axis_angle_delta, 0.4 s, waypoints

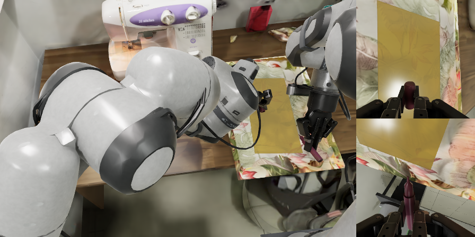R 293 -389 86, -69 21 -69, 7 -93 -35, 16. L 467 -294 43, 8 -61 -78, -7 -79 61, 16. Camera 2 5 873, 48 -2 -88, -9 -99 -3

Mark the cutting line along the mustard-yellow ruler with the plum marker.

right position: 4.5 4.1 1.7; rotation: 0.79 -0.41 -0.45 23.3; gripper: 0.0
left position: 1.8 -1.0 4.5; rotation: -0.71 0.64 -0.29 9.6; gripper: 0.0
